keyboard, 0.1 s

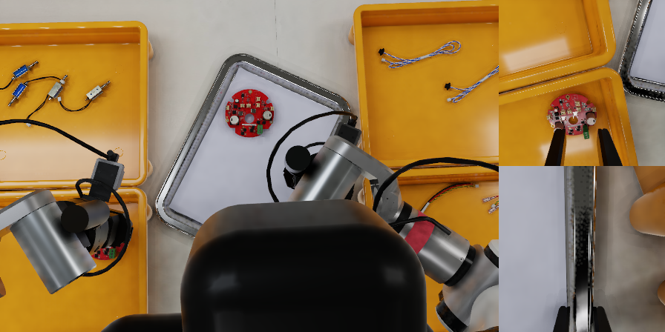R 125 1076 148, 6 99 13, 90 0 -43, 19. L -238 990 76, 9 94 34, 97 -1 -22, 28. Camera 1105, 0 99 16, 100 0 0

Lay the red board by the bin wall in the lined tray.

R> x19 L> a11 f9 s10 z2
